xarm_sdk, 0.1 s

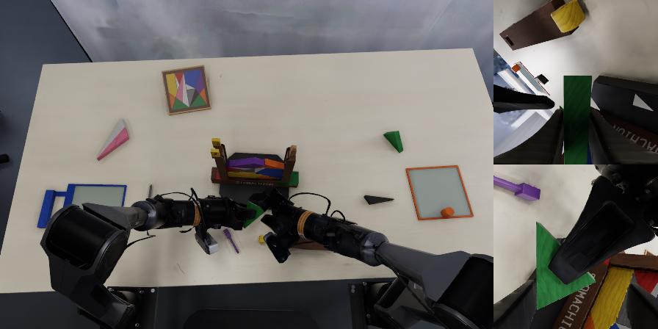R 210 -26 109, 42 65 -63, 53 39 75, 64. L 211 4 78, 7 -85 -52, 58 46 -67, 16. Camera 7 6 907, 37 0 -93, -3 -100 -1
right.set_servo_cartesian([210.4, -25.7, 109.2, 130.1, -10.6, 138.6])
right.set_gripper_position(542)
left.set_servo_cartesian([210.7, 4.4, 78.2, -127.4, 32.1, 162.8])
left.set_gripper_position(132)

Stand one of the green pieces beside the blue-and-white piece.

right.set_servo_cartesian([224.0, -52.9, 141.3, 129.8, -12.2, 129.2])
right.set_gripper_position(554)
left.set_servo_cartesian([210.8, 4.4, 78.3, -127.4, 32.1, 162.8])
left.set_gripper_position(0)
